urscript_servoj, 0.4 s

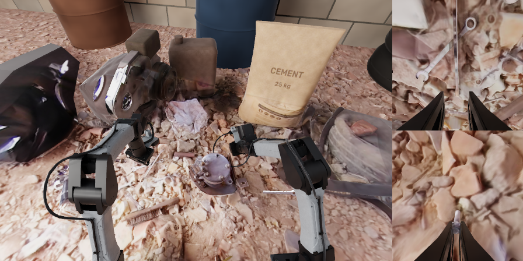R joints 15 130 80 -3 -1 -1, 518 -166 21, 57 18 -80, 28 -96 -1, 10. L joints -6 121 98 -66 0 21, 406 263 106, 2 0 -100, -47 -88 -1, 30. Camera -51 41 850, 64 -2 -77, -5 -100 -2
servoj([0.2607, 2.2690, 1.3900, -0.0474, -0.0209, -0.0091]) # right
rq_move(228) # right
servoj([-0.1108, 2.1151, 1.7031, -1.1450, 0.0034, 0.3742]) # left
rq_move(177) # left

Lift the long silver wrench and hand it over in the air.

rq_move(255) # right
servoj([-0.1104, 2.1644, 1.6518, -1.0524, 0.0096, 0.3726]) # left
rq_move(192) # left
